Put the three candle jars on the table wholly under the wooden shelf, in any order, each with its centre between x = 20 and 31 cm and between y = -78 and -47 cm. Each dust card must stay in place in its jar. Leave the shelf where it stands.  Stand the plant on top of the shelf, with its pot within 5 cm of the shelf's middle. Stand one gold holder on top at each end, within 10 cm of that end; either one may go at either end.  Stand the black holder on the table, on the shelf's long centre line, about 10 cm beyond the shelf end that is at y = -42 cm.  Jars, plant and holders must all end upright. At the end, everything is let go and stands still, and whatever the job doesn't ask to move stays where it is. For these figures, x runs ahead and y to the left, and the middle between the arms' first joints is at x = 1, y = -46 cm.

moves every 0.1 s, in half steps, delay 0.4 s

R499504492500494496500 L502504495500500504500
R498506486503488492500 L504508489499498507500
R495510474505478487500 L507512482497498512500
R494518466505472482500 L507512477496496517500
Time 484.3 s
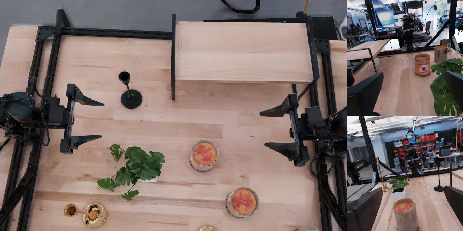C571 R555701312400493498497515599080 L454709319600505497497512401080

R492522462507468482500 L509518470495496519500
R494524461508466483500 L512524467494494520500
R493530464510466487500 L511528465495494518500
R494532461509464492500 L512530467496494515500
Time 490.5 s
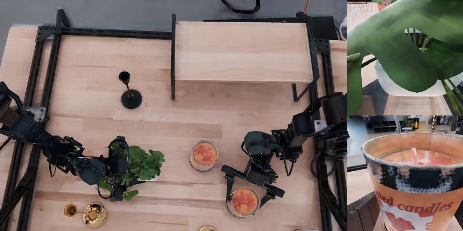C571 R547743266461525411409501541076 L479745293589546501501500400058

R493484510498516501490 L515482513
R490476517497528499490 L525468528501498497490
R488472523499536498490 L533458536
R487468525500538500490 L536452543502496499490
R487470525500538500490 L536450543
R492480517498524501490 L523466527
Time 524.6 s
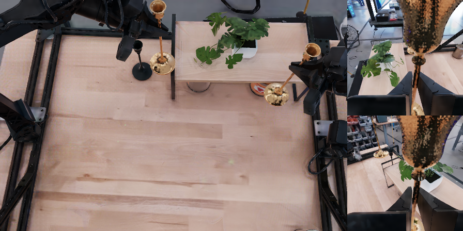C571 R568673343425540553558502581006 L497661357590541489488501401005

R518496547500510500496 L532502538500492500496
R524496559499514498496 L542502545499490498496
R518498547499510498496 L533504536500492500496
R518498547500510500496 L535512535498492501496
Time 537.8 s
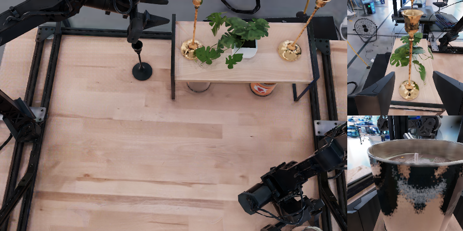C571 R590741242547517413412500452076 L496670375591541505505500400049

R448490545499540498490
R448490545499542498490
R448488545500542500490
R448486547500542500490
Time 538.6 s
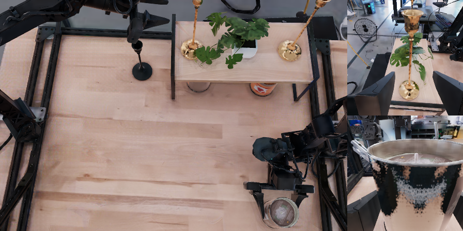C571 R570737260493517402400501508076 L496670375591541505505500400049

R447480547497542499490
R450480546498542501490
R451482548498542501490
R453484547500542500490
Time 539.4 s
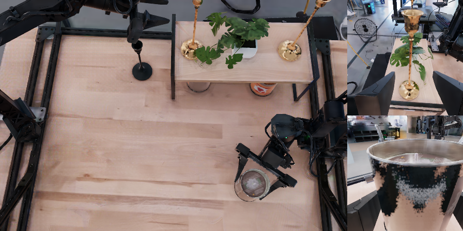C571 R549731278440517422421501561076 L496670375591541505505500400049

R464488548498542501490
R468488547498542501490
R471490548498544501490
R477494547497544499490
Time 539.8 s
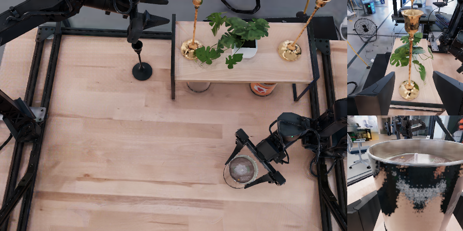C571 R541728287420517443442501581076 L496670375591541505505500400049

R481494546498544501490
R485496546498542501490
R488498547498542501490
R491500545498544501490
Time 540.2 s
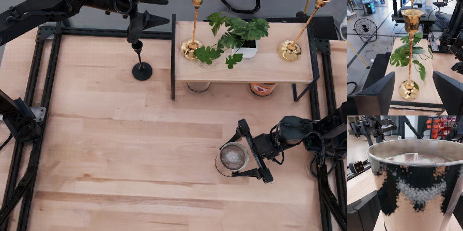C571 R535727298406518471471501596076 L496670375591541505505500400049

R495502544498544501490
R499504546498544501490
R501506548498542501490
R503508547498542501490
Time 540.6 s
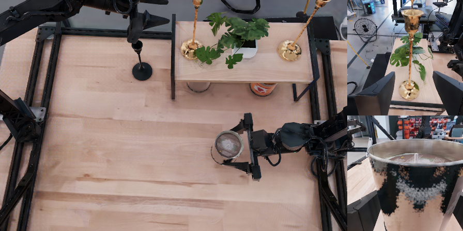C571 R532727305402518496496501600076 L496670375591541505505500400049

R505508550498544501490
R507510551498544501490
R510514552498542501490
R513518555498542501490
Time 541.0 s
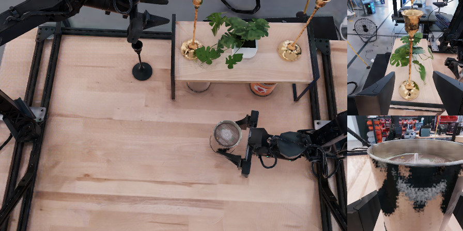C571 R532728314405517525525500597076 L497670375591541505505500400049

R516520556499542498490
R519522559499544498490
R520526561500544500490
R524528564499542503490
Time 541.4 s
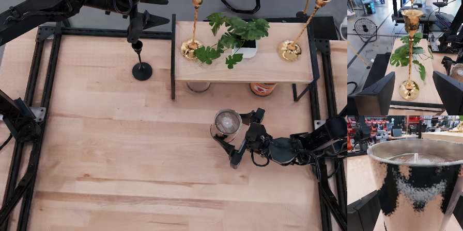C571 R534730325416517551552500585076 L497670375591541505505500400049

R524528564498542501490
R524528564498542501490
R524528566500544500490
R520522570501542502490
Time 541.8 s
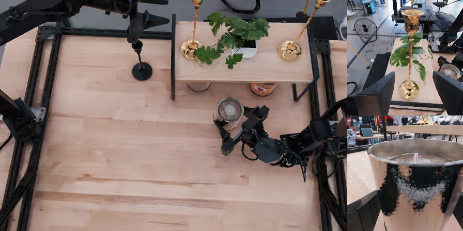C571 R538735336435518574575500566076 L496670375591541505505500400049

R513518571501542502490
R507510547500526500490
R504506540500522500490
R501506541500522500490
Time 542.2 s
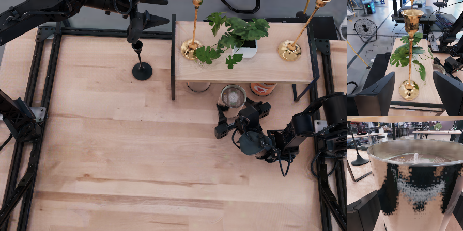C571 R543741349458518589591501542076 L496670375591541505505500400049

R502506545500524500490
R502504534501518502490
R503506527500512500490
R501506522500510500490
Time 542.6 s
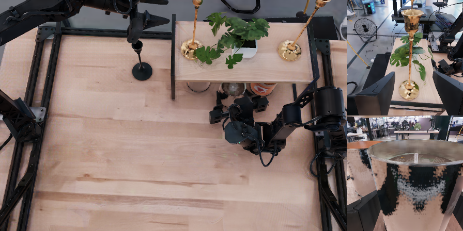C571 R544743361479518596598500522076 L496670375591541505505500400049

R501506517500508500490
R502504514
R503504512501504502490
R500504509500504500490
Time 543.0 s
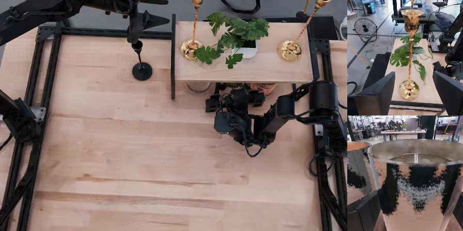C571 R545744366487518598599501513076 L496670375591541505505500400049

R500502509
R500502511502504499490
R502504510502504499490
R500502504
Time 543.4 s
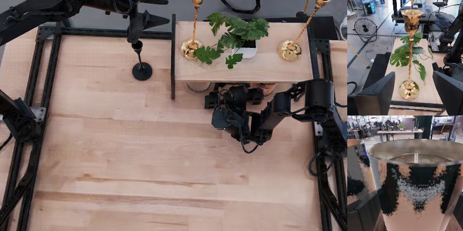C571 R545746369490518598600501510076 L496670375591541505505500400049

hold
hold
hold
hold
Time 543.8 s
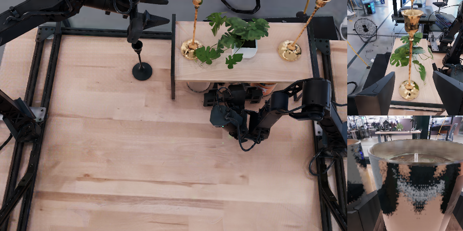C571 R545746370492517598600501508076 L496670375591541505505500400049

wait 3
R501500502500500500514
R501500502500500500505
hold
hold
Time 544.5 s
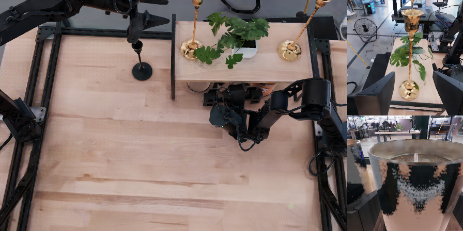C571 R545746370493517598600501507076 L496670375591541505505500400049

hold
hold
R501498493
R500498485
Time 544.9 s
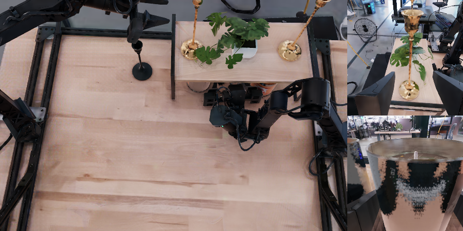C571 R545746370493517598600501507079 L496670375591541505505500400049

R502496475
R502494471
R502490455
R502488445
R500492461
R503494466
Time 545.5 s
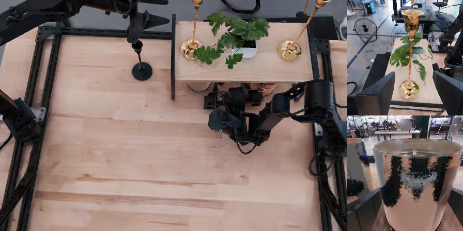C571 R545746367493517598600500507079 L496670375591541505505500400049

R502492464
R501492462
R501494473
R502496480
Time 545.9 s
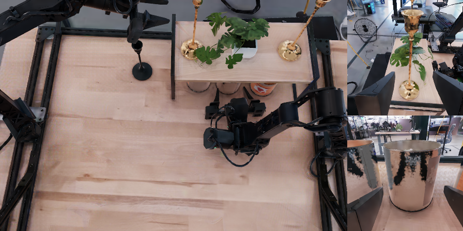C571 R545744358493517598600501507079 L496670375591541505505500400049

R501498482498500501500
R502498484
R501498487
R500498489
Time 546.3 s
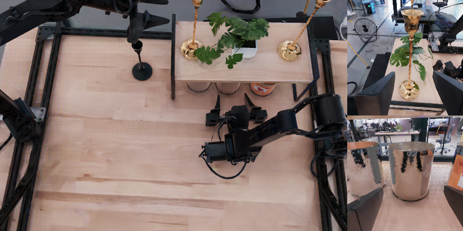C571 R546742352493517598600501507079 L496670375591541505505500400049

R500498491
R502498490
R502500490
R499500494
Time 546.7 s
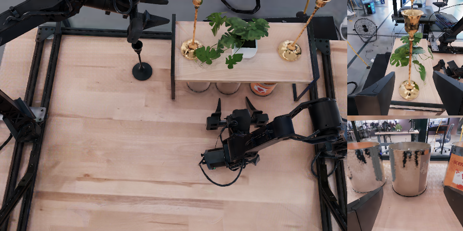C571 R546742349493517598600501507079 L496670375591541505505500400049

hold
hold
hold
hold
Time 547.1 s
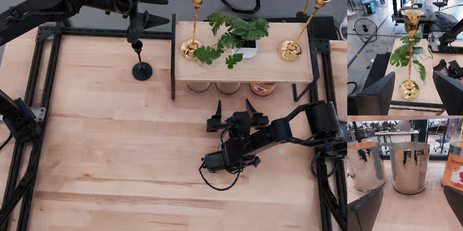C571 R546742347493517598600502506079 L496670375591541505505500400049

hold
hold
hold
hold
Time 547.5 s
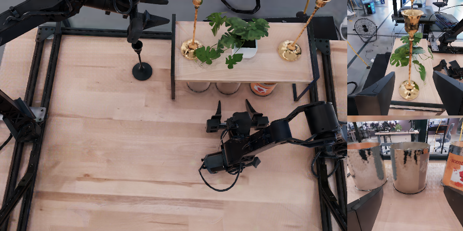C571 R546742347493517598600502506079 L496670375591541505505500400049

hold
hold
hold
hold
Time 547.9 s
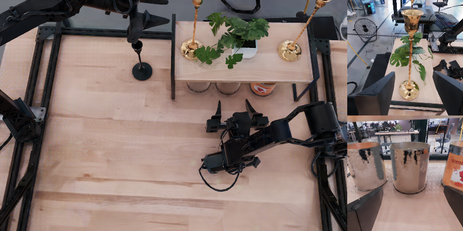C571 R546742347493517598600502506079 L496670375591541505505500400049

hold
hold
hold
hold
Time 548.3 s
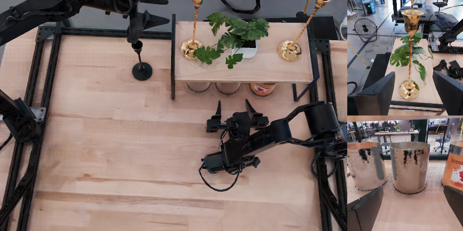C571 R546742347493517598600502506079 L496670375591541505505500400049

done
